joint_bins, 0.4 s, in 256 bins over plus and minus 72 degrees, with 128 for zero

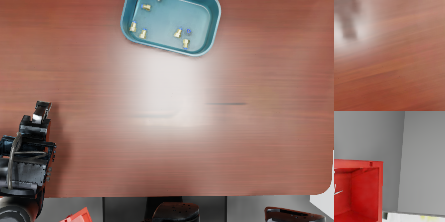R joints 3 -17 92 -90 9 3 19, -124 219 81, -38 86 -34, 92 38 -6, 4. L joints 43 36 -10 -134 96 -21 63, 246 286 118, 42 13 -90, 89 -28 37, 47. Camera 301 -6 855, -7 -1 -100, -1 -100 1

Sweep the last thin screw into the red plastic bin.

121 124 119 120 123 134 131 0 123 129 130 129 130 131 130 115
